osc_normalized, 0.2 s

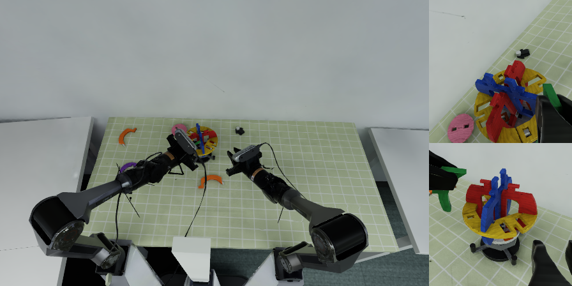R 340 -103 182, 78 54 -33, 57 -82 0, 22. L 347 38 211, 73 -52 -45, -68 -66 -34, 7. Camera -128 -32 944, 55 0 -83, 3 -100 2

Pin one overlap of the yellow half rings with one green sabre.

[-0.001, 0.002, -0.002, 0.000, 0.000, 0.000, 0.57, 0.095, 0.016, -0.045, -0.232, 0.115, 0.211, 1.00]
